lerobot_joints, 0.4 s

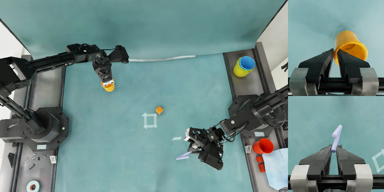R joints 24 -12 50 1 21 -42, -139 -160 100, -21 46 -86, 45 83 34, 6. L joints 38 7 24 -1 59 19, 214 189 91, -2 -1 -100, -94 -34 2, 5. Camera -240 20 976, 37 0 -93, -6 -100 -2
{"right_j1.pos": 24.4, "right_j2.pos": -11.6, "right_j3.pos": 50.2, "right_j4.pos": 0.7, "right_j5.pos": 20.6, "right_j6.pos": -42.5, "right_grip.pos": 9, "left_j1.pos": 38.4, "left_j2.pos": 6.7, "left_j3.pos": 24.1, "left_j4.pos": -1.3, "left_j5.pos": 59.3, "left_j6.pos": 19.2, "left_grip.pos": 7}

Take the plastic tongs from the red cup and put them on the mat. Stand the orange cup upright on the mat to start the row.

{"right_j1.pos": 22.6, "right_j2.pos": -4.5, "right_j3.pos": 50.4, "right_j4.pos": 2.2, "right_j5.pos": 10.2, "right_j6.pos": -46.4, "right_grip.pos": 0, "left_j1.pos": 38.9, "left_j2.pos": 6.5, "left_j3.pos": 23.8, "left_j4.pos": -1.6, "left_j5.pos": 59.1, "left_j6.pos": 19.6, "left_grip.pos": 0}
